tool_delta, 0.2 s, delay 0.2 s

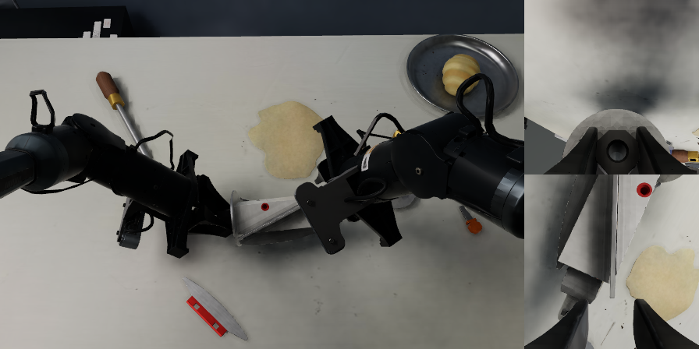R 91 522 273, -27 90 33, -49 -43 76, 29. L -54 586 257, 73 67 -12, -2 20 98, 26. Camera 640, 0 87 49, 100 0 0

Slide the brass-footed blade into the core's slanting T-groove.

R480519451498500500505 L495513499483497537475
